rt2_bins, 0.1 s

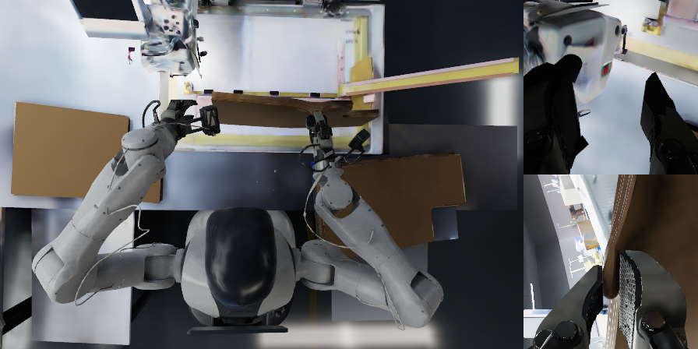R 437 -217 383, 95 11 -30, -31 4 -95, 9. L 438 137 425, 55 -25 -80, -84 -10 -54, 32. Camera 268 -19 1421, 0 -4 -100, 1 -100 4

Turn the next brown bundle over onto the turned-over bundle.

0 128 128 128 128 128 128 255 128 128 128 128 128 128 186
